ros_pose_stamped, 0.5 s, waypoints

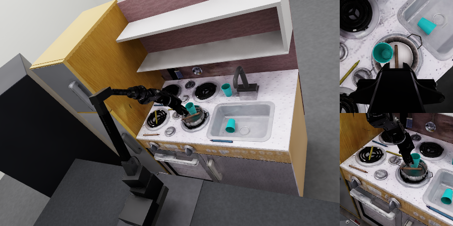R 349 16 77, 27 -24 -93, -69 -73 -1, 23. Camera -199 -510 749, 52 57 -64, 36 -82 -44
pose: {position: {x: 0.3495, y: 0.0163, z: 0.0769}, orientation: {x: 0.913, y: -0.365, z: 0.173, w: 0.062}}
gripper: {position: 0.0230}

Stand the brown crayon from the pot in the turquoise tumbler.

pose: {position: {x: 0.3458, y: 0.0206, z: 0.0484}, orientation: {x: 0.911, y: -0.365, z: 0.181, w: 0.066}}
gripper: {position: 0.0227}
